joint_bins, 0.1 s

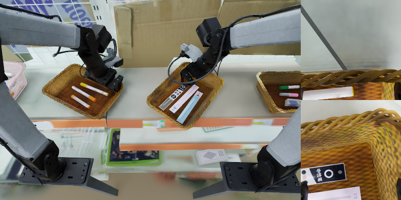R joints 21 104 67 -31 -7 -21, 368 -144 57, 29 24 -93, 68 -73 2, 98. L joints -18 102 65 -44 2 11, 323 198 46, 13 -8 -99, -49 -87 0, 98. Camera -88 1 533, 57 4 -82, 3 -100 -2

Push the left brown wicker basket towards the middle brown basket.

122 129 129 128 129 130 255 122 136 138 126 125 117 255
